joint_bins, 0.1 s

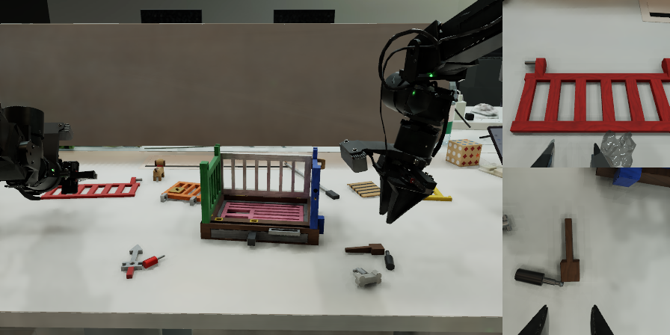R joints 10 111 89 -64 -14 -82, 368 -198 68, 0 24 -97, 100 4 0, 30. L joints 9 117 65 24 5 3, 548 381 47, 86 6 -50, 6 -100 -1, 25. Camera -228 17 343, 95 0 -32, 0 -100 0

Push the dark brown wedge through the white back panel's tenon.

128 128 128 128 128 128 86 128 128 128 128 128 128 73
